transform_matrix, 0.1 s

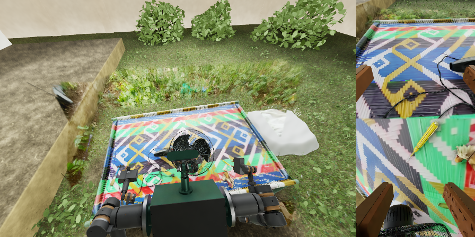R 414 -503 162, 56 20 -80, -83 16 -54, 38. L 422 441 287, 94 3 -34, 3 -100 0, 72. Camera -115 33 1442, 68 -3 -73, -8 -100 -3
right matrix: -0.023 -0.828 0.560 0.414 -0.967 0.162 0.198 -0.503 -0.255 -0.537 -0.804 0.162; gripper: 0.038
left matrix: 0.338 0.027 0.941 0.422 0.006 -1.000 0.027 0.441 0.941 -0.003 -0.338 0.287; gripper: 0.072

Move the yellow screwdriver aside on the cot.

right matrix: -0.295 -0.830 0.472 0.427 -0.866 0.442 0.235 -0.513 -0.404 -0.339 -0.849 0.139
